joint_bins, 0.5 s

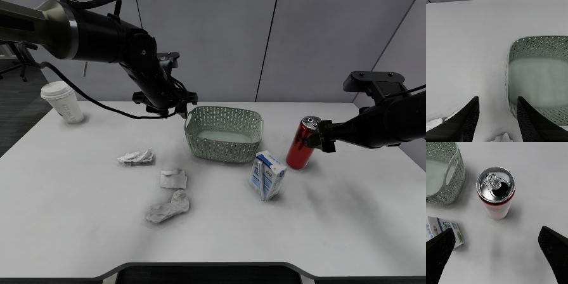R joints 8 70 -40 1 29 -2, 301 -260 162, 58 11 -81, 15 -99 -3, 100. L joints -30 108 -82 9 40 -25, 422 86 139, 45 -15 -88, -16 -98 9, 44. Camera 16 -6 426, 72 -1 -69, 0 -100 1

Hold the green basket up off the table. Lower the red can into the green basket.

128 128 128 128 129 128 255 128 129 128 128 128 127 111
